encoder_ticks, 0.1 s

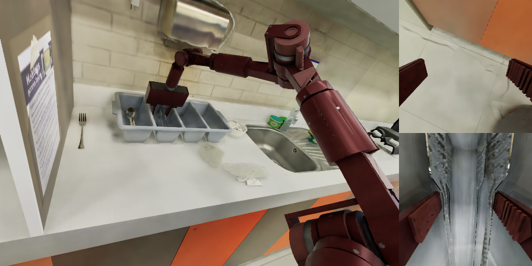R joints 49 65 -60 -47 131 59 31, 783 -576 63, 31 -14 -94, -42 -91 0, 58. L joints 74 89 -77 -82 10 45 -16, 484 390 -438, 53 -1 -85, -3 -100 0, 92. Base. Head -49 40. Camera 206 -34 491, 45 -73 -51, -70 -65 30
2602,2788,1367,1516,3535,2724,2406,58,2888,3066,1173,1111,2159,2558,1864,92,0,0,2048,1492,2503

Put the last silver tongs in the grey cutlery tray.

2607,2788,1366,1514,3534,2728,2409,67,2888,3066,1173,1111,2159,2558,1864,92,0,0,2048,1492,2503
